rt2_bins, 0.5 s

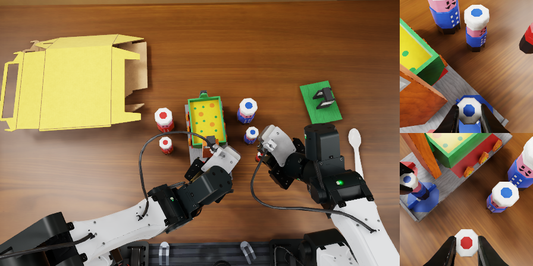R 227 -137 122, 42 49 -76, 76 -65 0, 19. L 214 -33 88, 60 -44 -67, -63 -77 -5, 19. Camera 28 21 917, 31 0 -95, -1 -100 0

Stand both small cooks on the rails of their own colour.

0 128 128 128 128 128 128 241 128 128 128 127 128 128 226
